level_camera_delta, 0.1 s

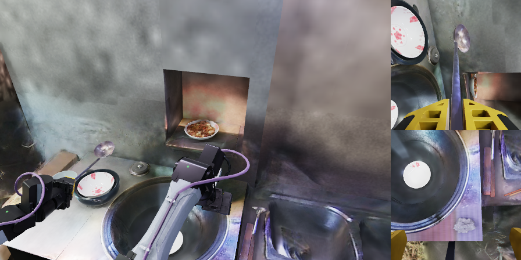R 36 617 585, 13 88 46, 96 0 -27, 93. L -432 657 716, 9 27 96, 22 -94 25, 8. Camera 943, 0 52 85, 100 0 0

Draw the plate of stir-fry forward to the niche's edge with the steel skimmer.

L503487501505501497492
